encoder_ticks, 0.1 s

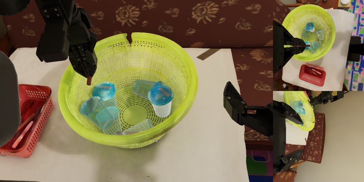R joints 30 -10 -53 -161 -37 58 31, 370 -334 285, 93 25 -28, 26 -96 1, 108. L joints -94 27 -89 -92 -2 -19 -89, 440 24 224, 2 -2 -100, -12 99 -2, 7. Camera 3 -193 698, 61 16 -77, 10 -99 -12
2393,1939,1446,215,1630,2709,2399,108,974,2353,1040,997,2024,1833,1032,7

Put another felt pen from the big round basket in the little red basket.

2393,1939,1446,215,1630,2709,2399,108,921,2456,1005,937,2060,1824,1028,1
